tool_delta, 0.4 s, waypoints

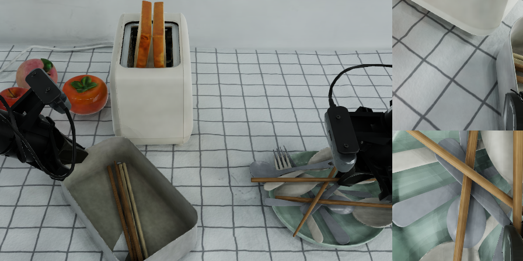R 235 467 403, -25 95 16, -1 -17 99, 4. L -173 464 439, 53 74 41, 62 -1 -78, 2. Camera 520, 2 68 73, 100 -2 0

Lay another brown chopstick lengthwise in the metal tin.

R506503469499500505496 L500500500500500500498
